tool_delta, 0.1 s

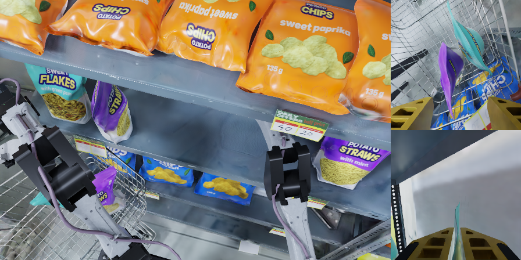R 70 795 738, -51 -39 77, 81 8 58, 4. L -415 1011 414, -8 99 -10, -36 7 93, 47. Camera 1059, 0 89 45, 100 0 0

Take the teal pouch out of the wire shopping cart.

R507494503499500497496 L513522550502488462499
